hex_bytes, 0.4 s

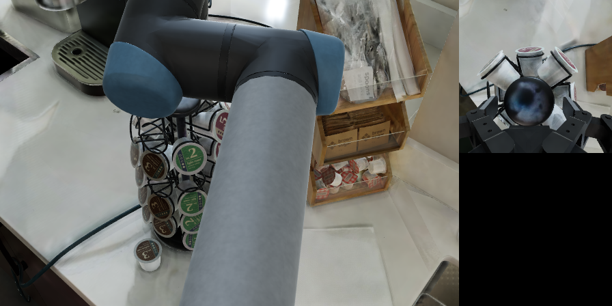R -71 563 567, -5 97 24, 98 0 21, 85. Camera 906, 0 77 63, 100 0 0

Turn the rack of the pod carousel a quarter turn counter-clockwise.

7FE7FE706800800800000
